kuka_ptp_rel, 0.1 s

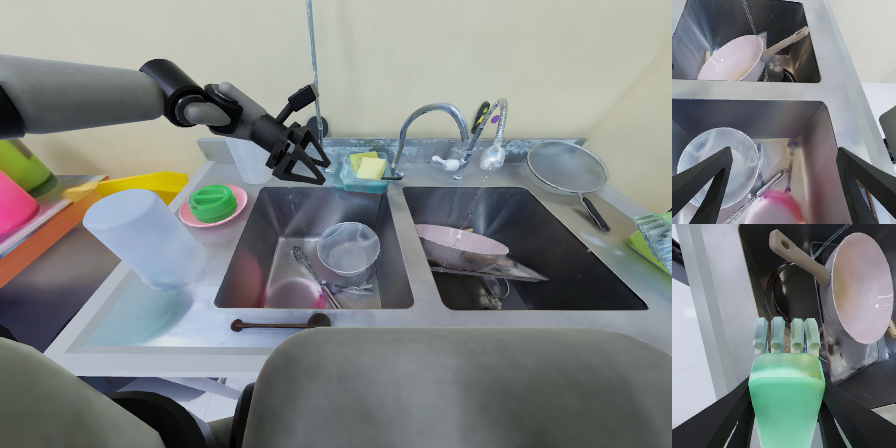R joints -58 121 -60 -99 39 -24 -82, 286 -468 220, 12 43 -90, 97 -24 1, 41. L joints -85 67 -77 -102 62 7 -71, 430 90 239, -16 -81 -56, -98 9 15, 79. Torso joints 628. Base. Camera 64 61 463, 70 0 -72, 0 -100 0

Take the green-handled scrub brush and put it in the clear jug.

R: PTP_REL {A1 -0.89, A2 0.22, A3 -0.49, A4 -1.45, A5 2.35, A6 0.00, A7 -0.82}
R: GRIP(0.0)
L: PTP_REL {A1 0.73, A2 0.93, A3 -0.45, A4 -0.95, A5 1.17, A6 -1.38, A7 0.83}
L: GRIP(79.6)
